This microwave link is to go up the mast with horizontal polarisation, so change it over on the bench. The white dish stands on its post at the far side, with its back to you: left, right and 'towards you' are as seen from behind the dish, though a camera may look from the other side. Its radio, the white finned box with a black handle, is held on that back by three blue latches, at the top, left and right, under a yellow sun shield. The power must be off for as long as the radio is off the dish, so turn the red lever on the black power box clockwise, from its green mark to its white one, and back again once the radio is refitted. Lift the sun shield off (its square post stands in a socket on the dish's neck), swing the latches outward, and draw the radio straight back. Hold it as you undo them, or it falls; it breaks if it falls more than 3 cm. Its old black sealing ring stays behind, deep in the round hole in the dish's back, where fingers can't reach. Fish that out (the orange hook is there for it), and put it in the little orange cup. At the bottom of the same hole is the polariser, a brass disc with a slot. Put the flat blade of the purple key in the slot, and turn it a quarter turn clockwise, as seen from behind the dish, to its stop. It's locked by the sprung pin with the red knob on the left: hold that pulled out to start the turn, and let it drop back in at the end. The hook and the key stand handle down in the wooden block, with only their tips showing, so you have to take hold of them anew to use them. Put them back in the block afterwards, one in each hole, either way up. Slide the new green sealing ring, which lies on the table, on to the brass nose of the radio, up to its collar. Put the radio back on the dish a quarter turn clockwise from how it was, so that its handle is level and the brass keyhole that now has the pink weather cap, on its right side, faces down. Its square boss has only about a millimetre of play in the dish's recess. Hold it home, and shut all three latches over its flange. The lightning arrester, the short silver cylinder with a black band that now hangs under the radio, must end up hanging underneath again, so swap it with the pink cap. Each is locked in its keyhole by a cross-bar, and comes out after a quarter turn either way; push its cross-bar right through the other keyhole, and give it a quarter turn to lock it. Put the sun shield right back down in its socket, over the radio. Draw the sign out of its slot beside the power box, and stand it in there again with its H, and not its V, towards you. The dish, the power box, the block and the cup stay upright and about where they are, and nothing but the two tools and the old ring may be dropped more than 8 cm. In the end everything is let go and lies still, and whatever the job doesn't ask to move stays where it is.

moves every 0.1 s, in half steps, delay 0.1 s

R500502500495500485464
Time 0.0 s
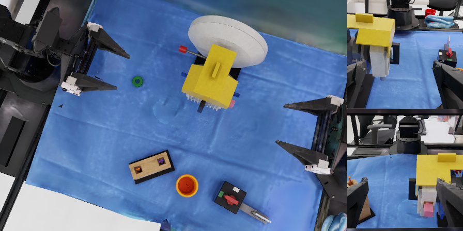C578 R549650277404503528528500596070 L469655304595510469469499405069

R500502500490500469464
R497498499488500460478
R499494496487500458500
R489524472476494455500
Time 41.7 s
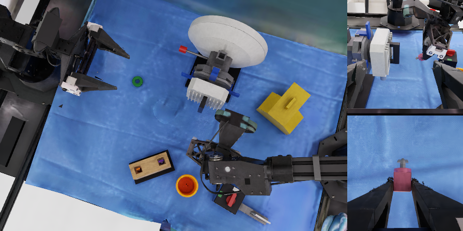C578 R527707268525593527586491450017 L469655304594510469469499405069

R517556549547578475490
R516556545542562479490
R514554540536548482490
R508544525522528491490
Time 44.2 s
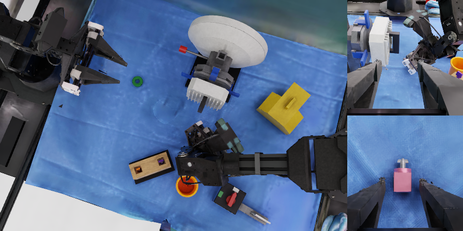C578 R530723276552578535554502416035 L468656304591527470469499405029

R481470487498496501500 L535540506522500552500
R464444473496494501500 L567580513529498558500
R462430459473470508500 L587604517525500559500
R469426449454446512500 L591610516522502558500
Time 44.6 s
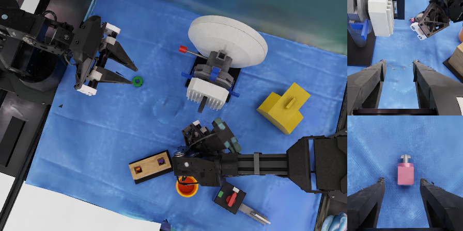C578 R527718274551579533558496419035 L477669306576561476468504405027

R473422448444432522500 L593604515514506552500
R481422445445426525500 L591598511510508547500
R484422448451422530500 L590556499502504527500
R486422450454420533500 L588518485499502511500
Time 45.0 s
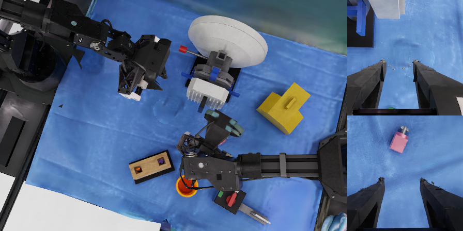C578 R523706266528594520589483458035 L493688308553583480463500407027

R491420459461420537500 L562490497
R496414468466420540500 L537482518
R504412486476422545500 L516480533
R512410498480422550500 L510482545498496494500
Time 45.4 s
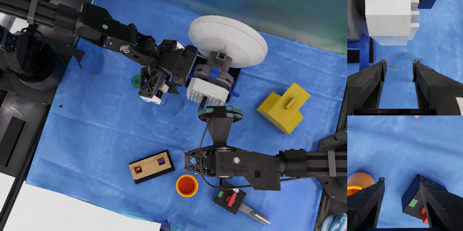C578 R523692260500600505599499512035 L500689308550583478461499408026

R522412516492426555500 L506482546500494494500
R530414528499430557500 L501484544501494496500
R538426547512434559500 L503486543501492496500
R544434560521438561500 L504484534500494494500
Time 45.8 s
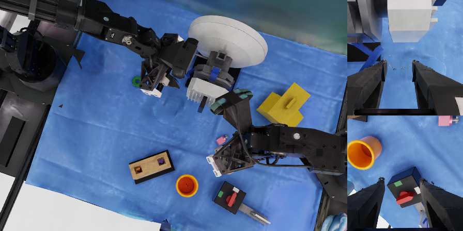C578 R529678265468595495577529557035 L500689312550583478461499408025

R547464576532446555500 L489486512501496496500
R545488582540454548500 L474486489
R539522586547460536500 L456486495
R536540587550464526500 L446486500
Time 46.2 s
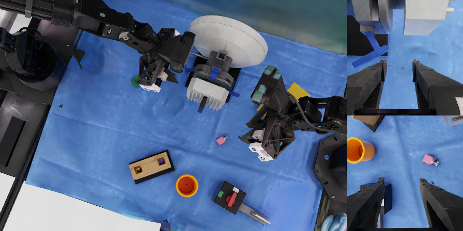C578 R538674280442582501542529586035 L497688313552583480463500407026

R533552586555466516500 L461488504
R532556584558470511500 L480490502
R519536555536484508500 L492490502
R505516524512498505500 L494490502
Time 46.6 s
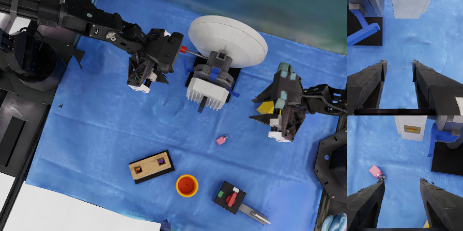C578 R544682292436576512521502598035 L493688313552583479463500407026

R497508503 L494490502
R494504500 L495496504
R493502498 L497498503
R493502498
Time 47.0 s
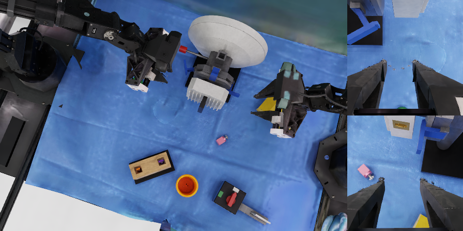C578 R544683294435574514521500598035 L492687313553583479463500407026

R495506497
R496504499
R497502497
hold
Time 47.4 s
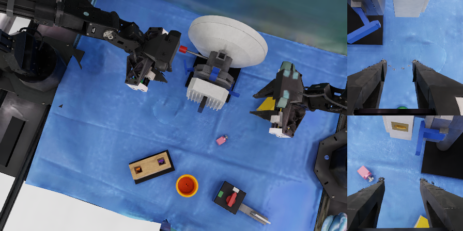C578 R544683294434574514521500598035 L492687313553582479463500407026

hold
hold
hold
hold
R500498500500500500465 L514482458480486471515
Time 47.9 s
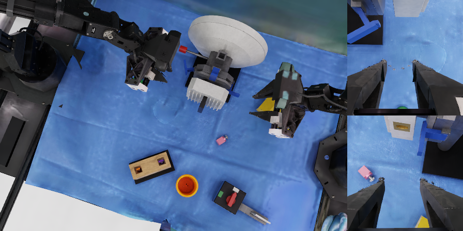C578 R544683294434574514521500598035 L492687313553582479463500407026

R500500500500500500465 L528464416461472441515
R501500502500500500479 L526460396461466437508
L518466411468468451500
L510478445483474472500
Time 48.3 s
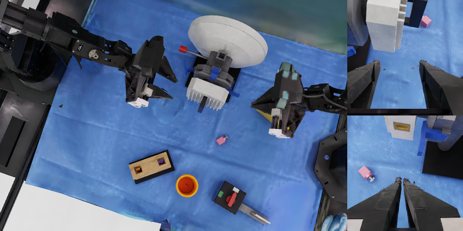C578 R544683294434574514521500598000 L497681299580555477478490403040

L500492466493466483500
L493502477495454489500
L494502460497444497500
L502494451500442500500
